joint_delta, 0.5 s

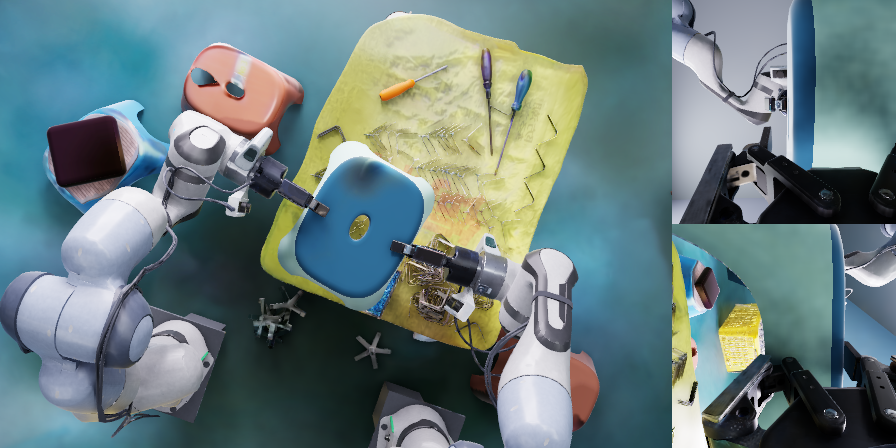R joints 0 7 -7 -144 83 85 -61, 407 -79 275, -3 100 1, 0 -1 100, 46. L joints 35 16 -31 -134 -72 89 56, 422 69 271, -21 -98 -2, -1 3 -100, 88. Camera 410 51 1592, 0 0 -100, 33 -94 0

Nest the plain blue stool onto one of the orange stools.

R500500500500500500500459 L494493501497478501512420
